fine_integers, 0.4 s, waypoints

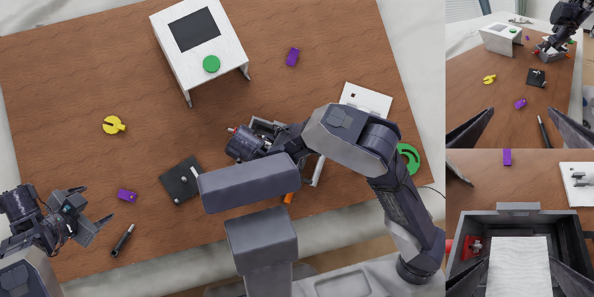R 278 -125 67, 22 -15 -96, -59 -81 0, 77. L 266 274 190, 27 -55 -79, -85 -52 7, 77. Camera 136 39 1342, 15 -4 -99, -28 -96 0
27830,-12461,6731,28906,-9364,3900,7682,26573,27369,18950,23337,-12815,7462,7735

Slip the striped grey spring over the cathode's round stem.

27694,-12407,7652,28849,-9407,3802,9250,26537,27325,18931,23313,-12785,7478,7802
